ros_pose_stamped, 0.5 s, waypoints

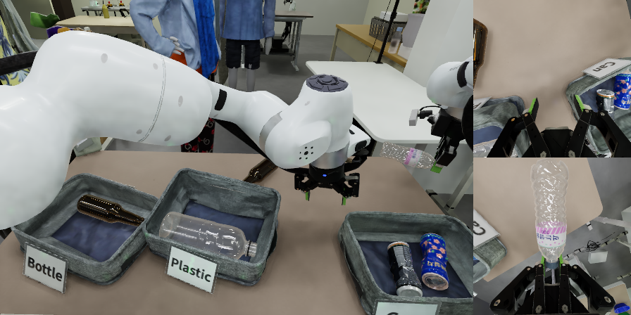R 608 -602 109, 2 -1 -100, 85 -52 2, 30. L 462 -231 102, 20 -24 -95, -35 -92 16, 82. Camera -46 7 580, 82 -1 -57, 0 -100 2
right_pose: {position: {x: 0.6078, y: -0.6020, z: 0.1094}, orientation: {x: 0.873, y: 0.487, z: 0.009, w: 0.009}}
right_gripper: {position: 0.0299}
left_pose: {position: {x: 0.4619, y: -0.2308, z: 0.1018}, orientation: {x: 0.973, y: -0.165, z: 0.121, w: 0.103}}
left_gripper: {position: 0.0821}

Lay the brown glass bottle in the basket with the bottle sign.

right_pose: {position: {x: 0.5992, y: -0.5822, z: 0.1350}, orientation: {x: 0.871, y: 0.491, z: 0.011, w: 0.015}}
right_gripper: {position: 0.0000}
left_pose: {position: {x: 0.5121, y: -0.1894, z: 0.0964}, orientation: {x: 0.965, y: -0.208, z: 0.133, w: 0.094}}
left_gripper: {position: 0.0820}
